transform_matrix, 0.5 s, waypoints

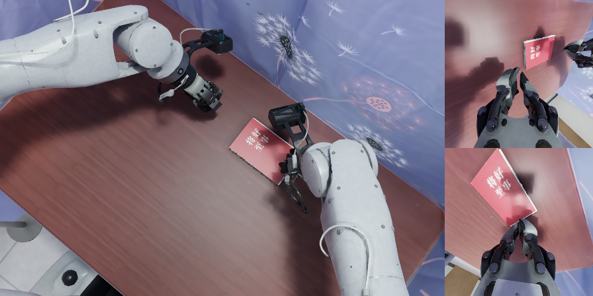R 522 -112 68, 8 23 -97, 79 -61 -8, 0. L 526 96 91, 12 -56 -82, -13 -83 54, 0. Camera 311 -64 956, 16 10 -98, 58 -81 1
right matrix: 0.614 0.785 0.080 0.522 0.754 -0.614 0.232 -0.112 0.232 -0.082 -0.969 0.068; gripper: 0.000
left matrix: 0.984 -0.126 0.123 0.526 -0.037 -0.829 -0.557 0.096 0.172 0.544 -0.821 0.091; gripper: 0.000

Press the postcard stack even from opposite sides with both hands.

right matrix: 0.834 0.539 0.115 0.517 0.471 -0.806 0.357 -0.127 0.285 -0.244 -0.927 0.064
left matrix: 0.984 -0.127 0.124 0.525 -0.037 -0.831 -0.555 0.066 0.173 0.541 -0.823 0.065
